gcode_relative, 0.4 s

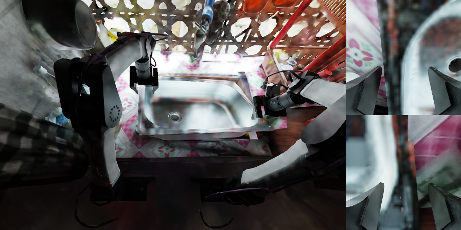R 311 -428 15, 25 -1 -97, 5 -100 2, 71. L 426 145 63, 15 15 -98, 10 -99 -13, 74. Camera 56 7 558, 43 0 -90, 1 -100 1

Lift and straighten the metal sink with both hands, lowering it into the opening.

T1 G91 G1 X-0.4 Y-0.3 Z-0.4 A0.0 B0.0 C0.0 S69.8
T2 G91 G1 X0.0 Y0.4 Z-0.6 A-0.4 B0.0 C-0.2 S73.1
